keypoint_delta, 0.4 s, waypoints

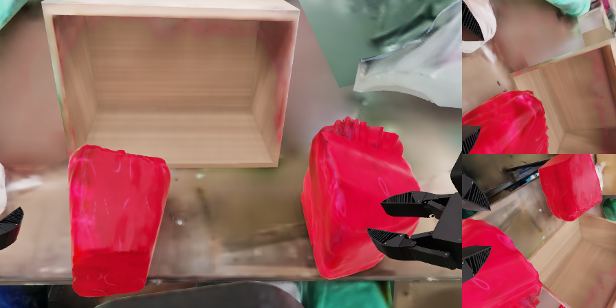R 243 616 397, -60 64 48, 54 -12 83, 43. L -304 651 444, 26 53 81, 91 14 -38, 94. Camera 857, 4 77 64, 100 -5 0

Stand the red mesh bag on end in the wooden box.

R478504514502502497486502487 L499499510506510479514510497
